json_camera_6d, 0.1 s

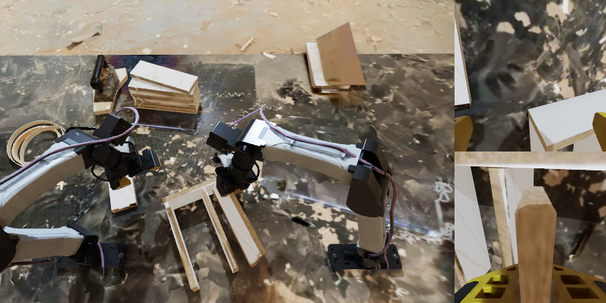R 2 116 780, -28 67 69, 86 -15 49, 16. L -259 69 825, 29 36 89, 87 -48 -10, 93. Camera 859, -1 -52 -85
{"right": {"position": [0.002, 0.116, 0.780], "rotation": [-0.437, -0.730, 0.526, 0.855, -0.155, 0.495], "gripper": 0.016}, "left": {"position": [-0.259, 0.069, 0.825], "rotation": [-0.387, -0.804, 0.452, 0.874, -0.476, -0.098], "gripper": 0.093}}

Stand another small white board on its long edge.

{"right": {"position": [0.028, 0.118, 0.783], "rotation": [-0.416, -0.761, 0.498, 0.891, -0.233, 0.390], "gripper": 0.000}, "left": {"position": [-0.293, 0.073, 0.849], "rotation": [-0.346, -0.803, 0.485, 0.914, -0.405, -0.018], "gripper": 0.094}}
